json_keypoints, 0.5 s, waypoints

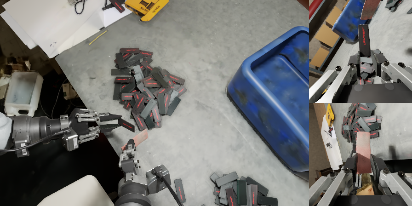R 627 127 152, 41 63 -66, -28 -60 -75, 26. L 644 217 103, 85 -45 -26, -49 -51 -71, 20. Camera 592 -1 763, 23 27 -93, 76 -65 0
{"right": {"points": [577.7, 52.0, 230.9, 633.5, 141.4, 169.0, 620.4, 113.4, 134.3]}, "left": {"points": [541.4, 271.1, 134.2, 633.9, 206.4, 88.9, 653.5, 227.0, 117.1]}}

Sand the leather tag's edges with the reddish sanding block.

{"right": {"points": [569.7, 34.3, 194.9, 627.1, 100.7, 112.4, 626.1, 84.1, 100.8]}, "left": {"points": [587.4, 297.4, 160.2, 675.6, 244.0, 98.0, 687.9, 255.4, 109.0]}}
